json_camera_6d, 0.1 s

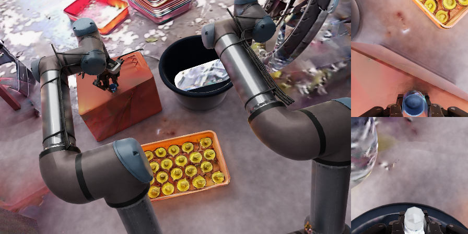R 274 -225 1069, 13 56 82, -37 80 -48, 29. L -270 -129 1076, 9 54 84, -56 73 -40, 33. Camera 1062, -9 -54 -84
{"right": {"position": [0.274, -0.225, 1.069], "rotation": [0.920, 0.239, -0.312, -0.369, 0.797, -0.478], "gripper": 0.029}, "left": {"position": [-0.270, -0.129, 1.076], "rotation": [0.827, 0.431, -0.362, -0.556, 0.726, -0.405], "gripper": 0.033}}

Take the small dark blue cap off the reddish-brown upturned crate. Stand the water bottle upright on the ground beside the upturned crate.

{"right": {"position": [0.271, -0.237, 1.050], "rotation": [0.919, 0.239, -0.312, -0.370, 0.797, -0.478], "gripper": 0.000}, "left": {"position": [-0.270, -0.129, 1.052], "rotation": [0.826, 0.431, -0.363, -0.556, 0.726, -0.406], "gripper": 0.000}}
